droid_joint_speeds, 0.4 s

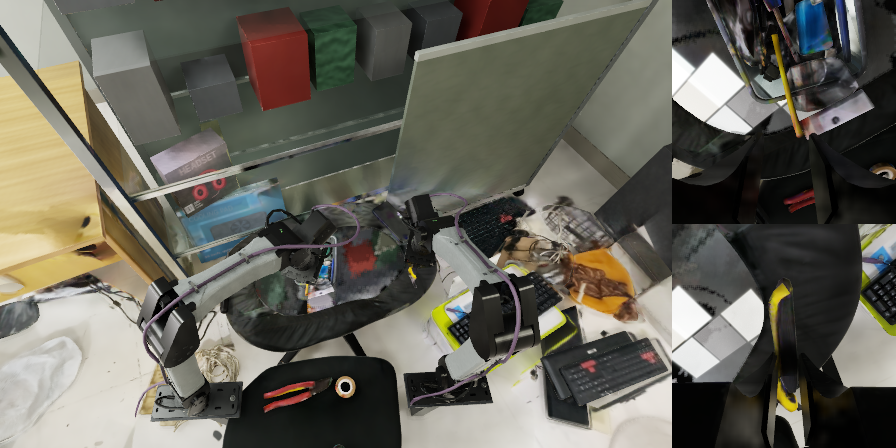R joints 11 90 65 -46 10 27, 312 -266 485, 34 -12 -93, -30 -95 1, 17. L joints -49 102 89 -59 -10 -24, 257 42 534, 34 -11 -93, -38 -92 -3, 36. Camera -150 -11 1383, 56 -4 -83, -5 -100 1

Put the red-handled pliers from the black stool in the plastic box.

[0.35, 0.19, 0.39, -0.22, 0.08, 0.24, 1.00, -0.24, -0.36, -0.41, 0.08, 0.08, 0.22, 0.49]
